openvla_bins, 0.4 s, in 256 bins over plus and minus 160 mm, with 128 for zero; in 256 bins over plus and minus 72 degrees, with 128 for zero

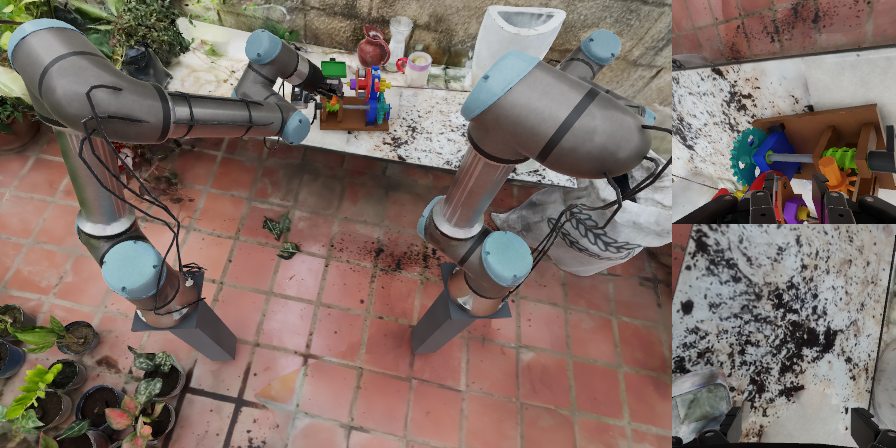R 573 -332 1121, 0 16 99, -7 -98 16, 87. L -3 -377 1107, 54 7 84, -83 -12 55, 34. Camera 944, 2 -50 -87

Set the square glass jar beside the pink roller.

150 163 112 105 123 121 255 87 122 135 84 121 84 98
